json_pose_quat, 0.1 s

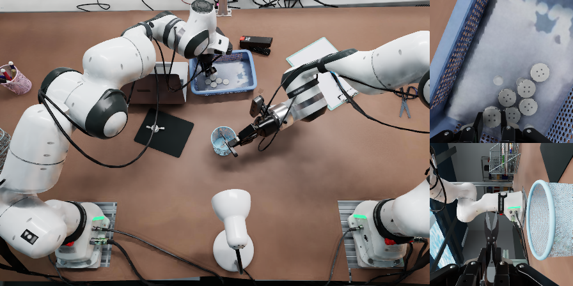R 247 -15 156, -49 87 0, 0 0 -100, 17. L 617 83 41, 0 2 -100, -85 -52 -1, 27. Camera -46 29 1028, 32 2 -95, -1 -100 -2
{"right": {"position": [0.247, -0.015, 0.156], "rotation": [0.683, -0.685, -0.178, 0.179], "gripper": 0.017}, "left": {"position": [0.617, 0.083, 0.041], "rotation": [0.007, -0.872, 0.490, 0.004], "gripper": 0.027}}

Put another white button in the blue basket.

{"right": {"gripper": 0.016}, "left": {"position": [0.618, 0.081, 0.040], "rotation": [0.001, -0.871, 0.491, -0.001], "gripper": 0.000}}
